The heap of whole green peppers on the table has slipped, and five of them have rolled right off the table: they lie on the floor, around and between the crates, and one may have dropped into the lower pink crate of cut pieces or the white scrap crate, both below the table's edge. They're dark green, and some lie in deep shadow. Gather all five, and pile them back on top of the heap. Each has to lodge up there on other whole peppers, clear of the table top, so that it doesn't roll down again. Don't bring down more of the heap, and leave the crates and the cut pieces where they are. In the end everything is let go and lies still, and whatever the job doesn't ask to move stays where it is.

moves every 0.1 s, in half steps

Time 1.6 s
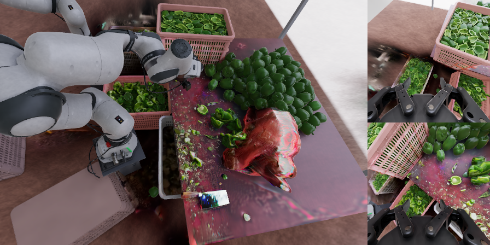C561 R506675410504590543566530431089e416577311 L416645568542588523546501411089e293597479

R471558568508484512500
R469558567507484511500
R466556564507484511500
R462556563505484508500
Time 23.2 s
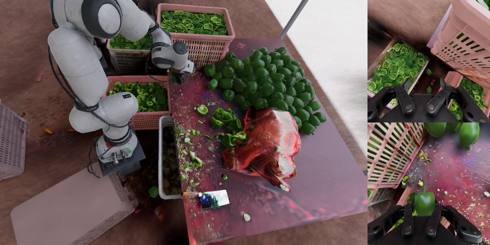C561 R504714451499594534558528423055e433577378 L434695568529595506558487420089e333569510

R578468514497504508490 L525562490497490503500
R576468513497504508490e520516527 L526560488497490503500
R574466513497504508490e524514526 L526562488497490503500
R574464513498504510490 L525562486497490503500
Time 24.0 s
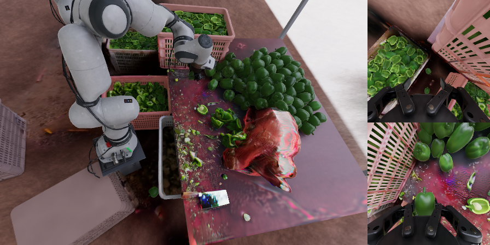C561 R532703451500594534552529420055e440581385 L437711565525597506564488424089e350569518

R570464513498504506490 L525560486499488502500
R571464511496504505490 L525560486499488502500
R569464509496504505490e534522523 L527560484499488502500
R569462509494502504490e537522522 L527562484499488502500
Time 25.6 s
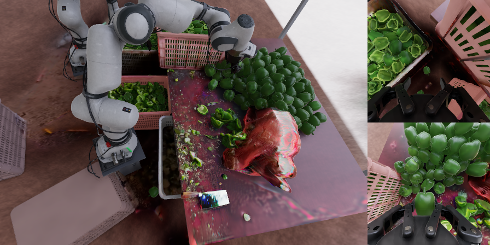C561 R585679445520594526542516411055e460593394 L440743554518598512578493438089e388582526

R573466510491506495490 L515564488506490502500
R574470508490506492490 L514564490506490502500
R576472507490506492490 L514564492508490503500
R576474507490506492490e552544509 L513564494508492503500
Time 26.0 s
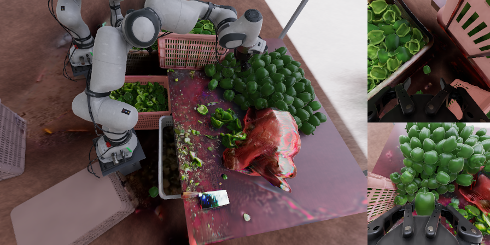C561 R598673444528593522538511408055e465598396 L440751552515598514581496441089e397589525

R576474507491506490490e554544505 L514564492508492501500
R578474508491506490490 L514564492508492501500
R583474507492508486490 L513566494508492501500
R584476510491508484490 L512564496508492503500
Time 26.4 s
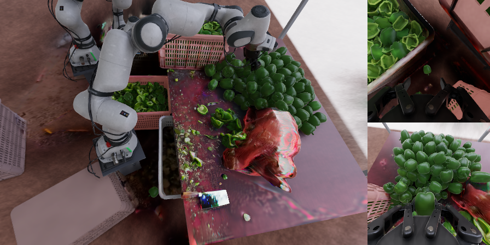C561 R611668441536592518534505406055e472603396 L440760550513598517582499443089e405596523

R586480509490508481490 L512566496509492503500
R590484510491508479490 L512566496510492502500
R590488510491508479490 L512564496510494502500
R593492507489508477490 L511566498510494502500
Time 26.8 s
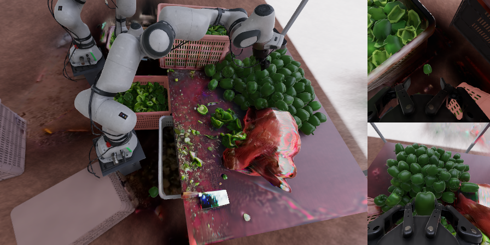C561 R625665439547587513529499404055e479610396 L440768547510598519583502445089e411604520

R596496506488510474490 L511566500510494502500
R596498506489510472490 L512564502511494500500
R595508508488510470490 L510564502511494500500
R595516509487510467490 L510564502511494500500
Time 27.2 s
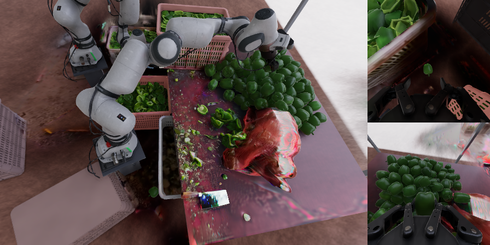C561 R639664436560580507522492403055e486620395 L440777546508597522584506446089e417612516

R589532512488510464490 L510564502511494500500
R587546513487510461490 L512564502509496499500
R570562518488508464490 L511564504509496499500
R554568520488506468490 L511560506509496499500e524570464
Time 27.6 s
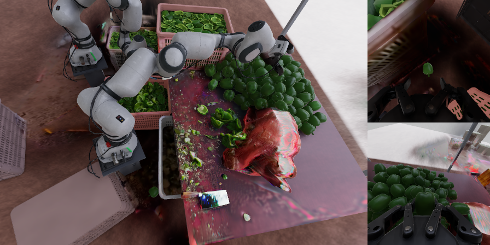C561 R651668434572569500513486402055e492631395 L440784545506597524585508447089e420620513

R540564523489504472490 L512554509510496497500
R529552526491502478490 L512546507510496497500
R521536525494500483490e520552486 L513536505508498496500
R513526524494498487490 L513528505508498496500
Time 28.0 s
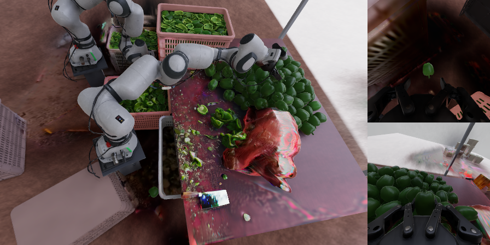C561 R657678434581558495508481402055e495642394 L439791545505596527586510449089e422627509

R509520522495498492490 L512524507505498498500
R504518523498498495490 L512520509505498498500
R502518522498498495490 L510518508
R501520522498498495490 L511518506
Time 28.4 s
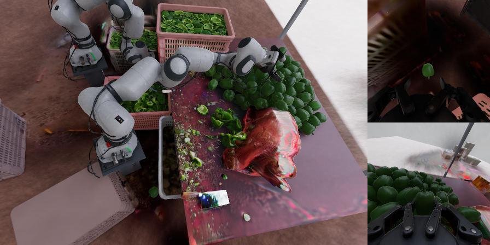C561 R658680434583555494506480402055e496645394 L440793546505596528586510449089e423630508

R501522522496498494490 L509518505
R501520520496498494490 L509516503
R499514519495498496490 L509512503
R499508519494498498490 L509508503
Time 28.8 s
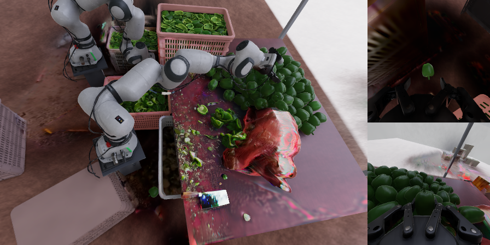C561 R658683434584554494506480402055e496647394 L440795546504596528586511450089e424631508

R499502519 L509506503
R497500518 L508504503
R497502518 L508504503
R496502518 L503504503
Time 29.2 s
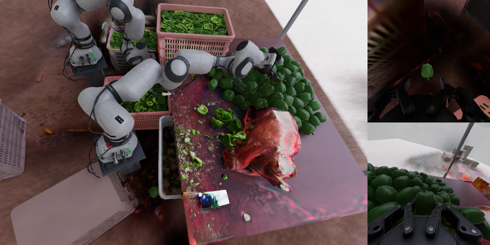C561 R659683435585553494506479402055e496648393 L441795546505596528586510450089e424632507

R496504516 L501502503
R497506508
R497504501
hold
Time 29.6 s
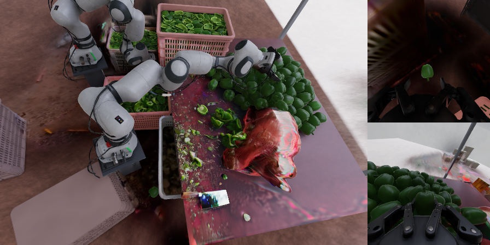C561 R658683437585553494507478403055e496649393 L441796546506595529586510450089e424633507

hold
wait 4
R500506500
R500512500
R499514502
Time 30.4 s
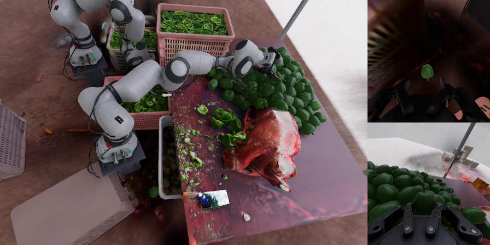C561 R658684436584553493506478403055e497649393 L441796546506595529586510450089e424633507

R499518502
R499522502
R499520502
R501520503
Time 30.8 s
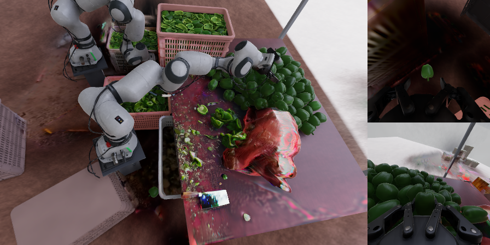C561 R658685436584553493506478403055e497650393 L441796546506595529586510450089e424633507

R501524503
R502526501
R502530501
R501536498
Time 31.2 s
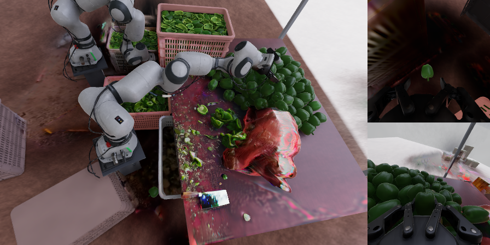C561 R658686437584553493506478403055e497650392 L441796546506595529586510450089e424633507

R501536498
R500500500 L500500500
hold
hold
hold
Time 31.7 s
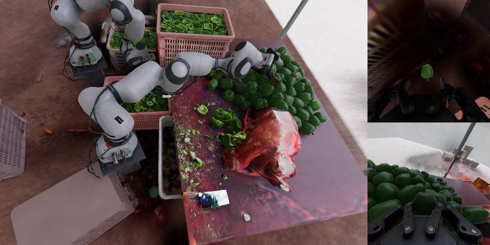C561 R658686437585553493506478403055e497650392 L441796546506595529586510450089e424634507

R500500500500500500514 L499530502502498501500
R500500500500500500511 L500560506504498500500
R500500500500500500511 L500574506504496500500
L498596510506496500500
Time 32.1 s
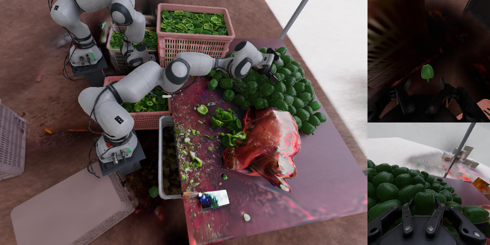C561 R658686437585553493506478403066e497650392 L441800547505595530587511451089e425638507

L499610515507496498500
L503608516507496498500
L506602519508498496500
L509590522508498496500
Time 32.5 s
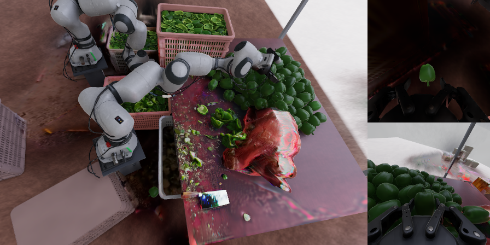C561 R658686437585553493506478403066e497650392 L439812548504595531588512453089e426650506

L511576523508498496500
L511564523508500496500
L508550518506500496500
L508542514505500498500
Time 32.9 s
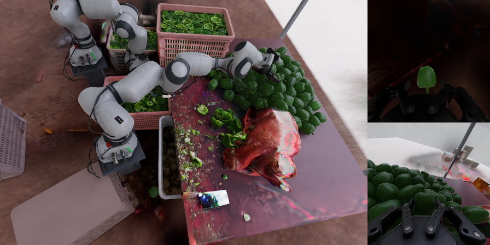C561 R658686437585553493506478403066e497650392 L440820550504595532588512454089e425658506

L506538513e492546480
L506534513
L504536512
L503536510
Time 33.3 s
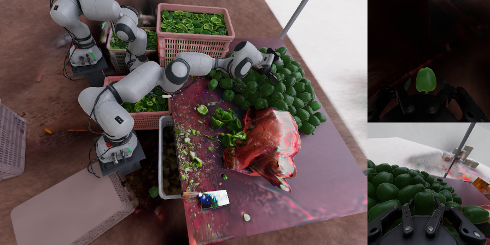C561 R658686437585553493506478403066e497650392 L441822551505594533589511455089e425661506

Re501488498 L503538510
Re501488498 L504534508
L502528505
R501496503 L500524504
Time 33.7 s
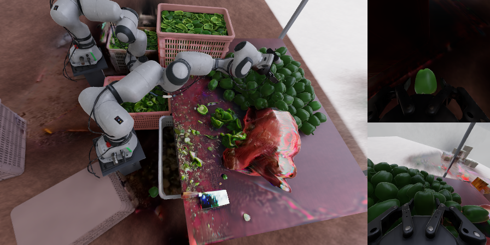C561 R658686437584553492506477403066e497650392 L441824552505594534589511455089e424664506

R501496503 L501520503
L501518503
L499518502502502501460
R498504499 L499516502502502501460
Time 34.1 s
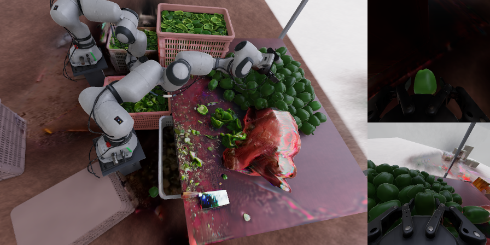C561 R658686437585553494506478403066e497649391 L441825552505594534588511455082e424665505

L497512501502502501460
L500508500500500500460
L500502500500500500460
L502500501500500500460
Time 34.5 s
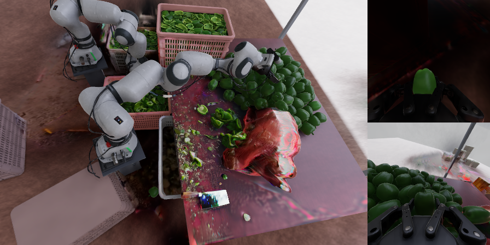C561 R658686437585553494506478403066e497649391 L441827552505594535588512454061e424666504

L502500501500500500460
L502500501500500500460
hold
hold
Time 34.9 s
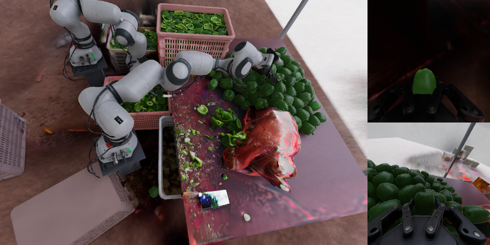C561 R658686437585553493506478403066e497649392 L441827552505594535588512454061e424666504

hold
hold
hold
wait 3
R489484502 L501470496502502501490
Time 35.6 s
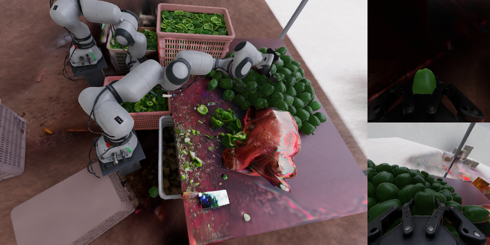C561 R658686437585553493506478403066e496648393 L441827552505594535588512454061e424666503

R473470503 L501440492504504500490
R469468503 L502428490504504500490
R441446504500500504500 L496390482508508503490
R418428502504498508500 L492358476509510503490
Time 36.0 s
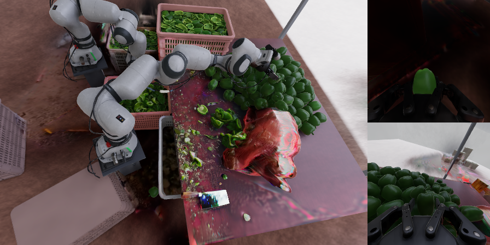C561 R654680439586551494507477403066e491642398 L444821552507593536587512452061e424662500

R394418499507496515524 L487334467512514502490
R408442494509496516524 L481360472509510503490
R396448493511494521520 L476356468509512503490
R398460494515490523510 L472364471509514503490
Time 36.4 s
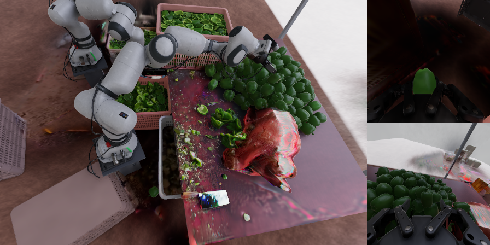C561 R642668440583556497510480403089e479626404 L446805547510591540584514448061e423648491

R395462495518488526500 L472364472509514503490
R393462496519486528500 L474364473510516502490
R389464500522482532500 L476366472510516502490
R387466501525480535500 L477368470511516500490
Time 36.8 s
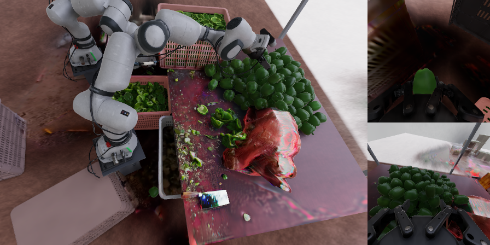C561 R629663441576564506518488402089e470609402 L447791543513590543581515443061e419637483

R384474502528478538500 L477368470509518499490
R380478500529478543500 L476370468509518499490
R379482500531476543500e470382386 L475372469509518499490e433390450
R379484500531476543500e475394384 L477372470509518499490
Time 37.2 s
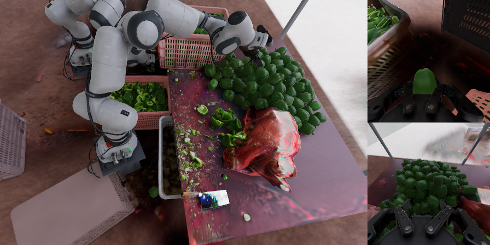C561 R614661443562575522529503404089e465594391 L449778538519587545576516437061e412627475

R381488499531476543500 L478374468507518498490
R385488494532476542500 L475376465504518500490
R388492491532476540500 L473380464504520501490
R391498489530478539500 L473382464504520501490
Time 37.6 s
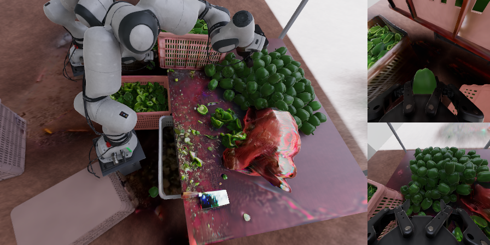C561 R597661445543582539538522410089e462583378 L452764532527585546570516430060e403617468

R393502488531478537500 L474386461504522501490
R396504487531480537500 L475390459504522501490
R398506488532480535500 L474394454504524501490
R401506485532480535500 L474398454502526501490
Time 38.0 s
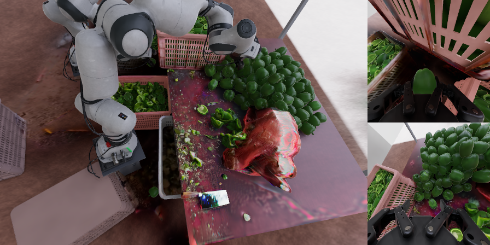C561 R581664446522581554544541420089e460578370 L455750525535582545562516423060e392608463

R403506485532482535500 L476404450502528501490
R407506485531482533500 L476408450501528503490e409416511
R409506486531484533500 L478410451502530501490e411418516
R409506486531484531500 L476414449501532503490
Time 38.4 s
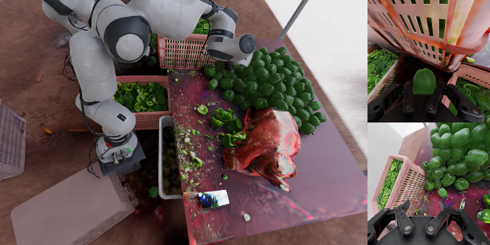C561 R565667447502576565544558432089e459576365 L458738515543580541551516415060e380600461

R412506484531486531500 L475420446501534503490
R414506485531486531500 L476426444500536504490
R416506484531488531500 L478428445500538504490
R418504485531488531500 L480430446500540506490
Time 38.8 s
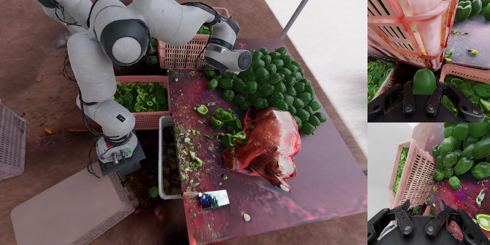C561 R549670447483566573541572445089e458575362 L461728505552578535536517408060e370593462

R420504485531490531500 L482432444498540506490
R422504486532490529500 L484434445495542507490
R424504487530492528500 L487438444493544506490
R426504487530492528500 L487438444493544506490
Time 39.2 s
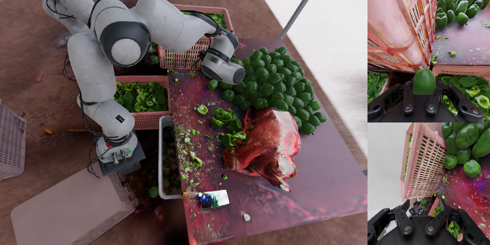C561 R533673447467552579535584459089e459575361 L465719494557578524517517403060e365586468

R428504488530492528500 L487436444492546505490
R430506487530492528500 L485436441490548505490
R434508488528492528500 L484438439488552504490
R438512490528494528500 L484438439484554503490
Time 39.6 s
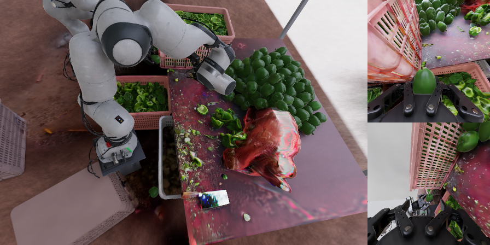C561 R517675446453536581526593474089e460576361 L469709484561579509496515401060e363578481

R440512490526494527500 L482434440482556502490
R440514490526494527500e539520515 L479432441480556501490
R441512491526494529500e541522515 L476428444479556499490
R441512491526496529500 L470428444477558498490
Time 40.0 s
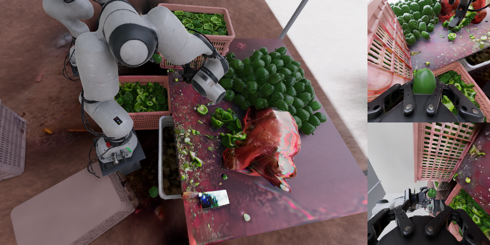C561 R502677445442519579515598487089e464578364 L472699475562578490471510405060e363572500

R444510490528496529500 L463430444475560497490
R443510492526496529500 L455432443475560497490
R450510492524498526500 L451436443474556495490
R462510494521498525500 L445444446475552493490
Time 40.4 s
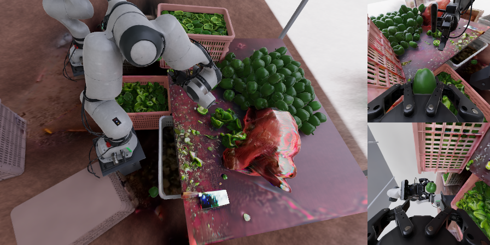C561 R487679444435502576503600499089e468581367 L473689469559574470449506414060e362571522

R474508497520500522500 L445454448477546494490
R488504498516502519500 L444466449481540495490
R499504497513506516500 L446474450482534496490
R508502496510506512500 L451480454485530494490
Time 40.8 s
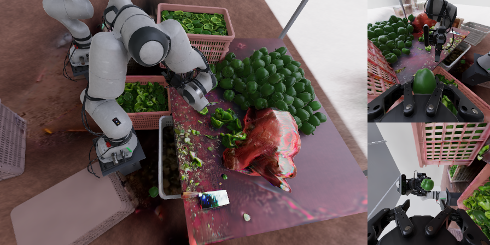C561 R478681444432492573495600506089e471584371 L471683466557570457437502422060e361574539

R514500497508508512500 L454486457487526495490
R518498498507508509500 L457490461487524495490
R520498499507508509500 L458492463489522496490
R522498499507508509500 L458492463488522498490
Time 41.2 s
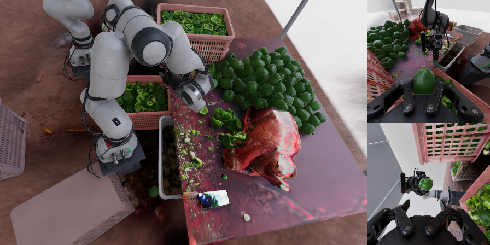C561 R475681444431488571492599509089e472586372 L470681463555567451432502427060e361577545

R522500499507508511500 L457490465488520498490
R525500501505508508500 L459492466490518498490
R530500500504510508500 L462496469490516498490
R534500500502510505500 L463500473492514499490
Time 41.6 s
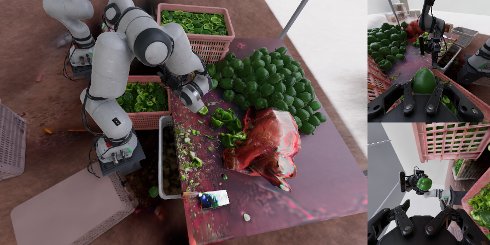C561 R473681444430485570490599511089e473587373 L469680462554566447430501429060e361578549

R539498499502510505500 L465502474494512500490
R539496499502510505500 L465502474494512500490
R539496499502510505500 L465502474496512499490
R534500500500508504500 L469502480496510499490
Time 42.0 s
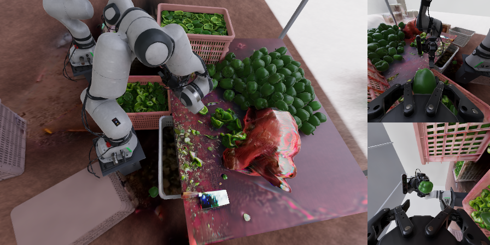C561 R475681443433483572489599512089e474587373 L466680460552565445427500431060e362580551

R525502501500504504500 L479500488496506499490
R515502501 L489498494
R507502505 L498496499
R501502503 L503496503
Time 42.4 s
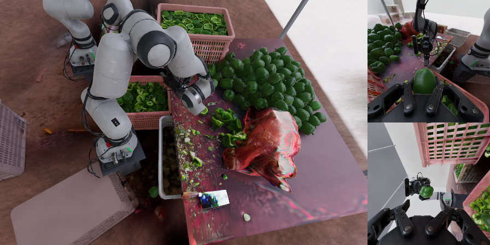C561 R478681443434482573488598513089e475588373 L464680458551564442425499433060e361581554

L505498504
L505500504
R497498501 L505500504
R497498501 L505500504
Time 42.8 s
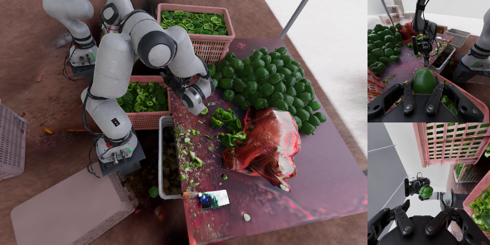C561 R478681444434482573487598513089e476589374 L464680458551564442425499433060e361581554

L505502504
L503502503
L503504503
L503504503
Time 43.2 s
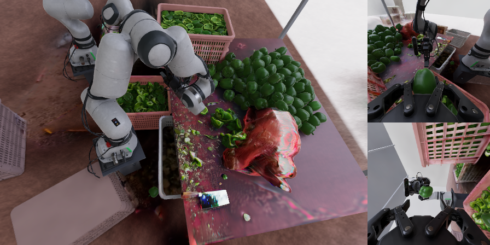C561 R478681444434482573487598513089e476589374 L464680459551564442426499433060e361581554

L501504503
hold
hold
hold
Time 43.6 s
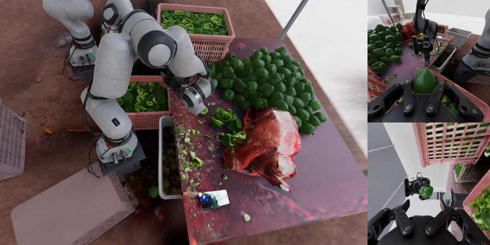C561 R478681444434482573487598513089e475589374 L464680459552564443426500433060e362581553

hold
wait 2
R483492517491500507500
R465486536484496515500
R447482557477496521500
